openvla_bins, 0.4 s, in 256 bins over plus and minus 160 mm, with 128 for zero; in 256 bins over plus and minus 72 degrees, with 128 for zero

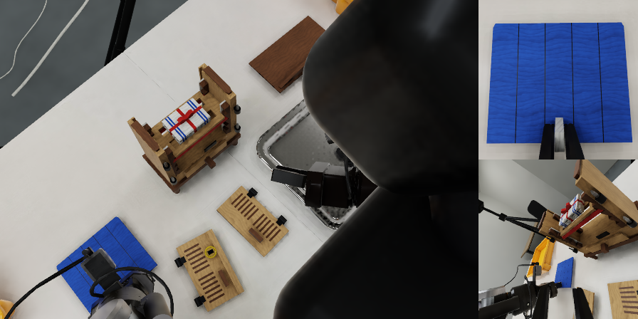R 67 23 715, -95 -13 29, 31 -15 94, 20. L -221 239 824, -39 -17 90, 74 -64 20, 8. Camera 884, 0 -34 -94

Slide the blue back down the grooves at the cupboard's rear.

128 128 128 128 128 128 122 119 84 67 119 120 164 0
